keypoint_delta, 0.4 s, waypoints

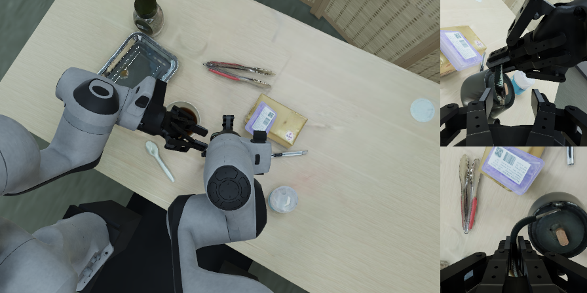R 19 809 131, 1 91 42, -3 42 -91, 7. L -47 798 117, 86 41 -31, 2 -62 -78, 45. Camera 1001, 0 99 12, 100 0 0

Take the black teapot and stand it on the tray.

R500500500500503494500497506 L521519507503499500501502508
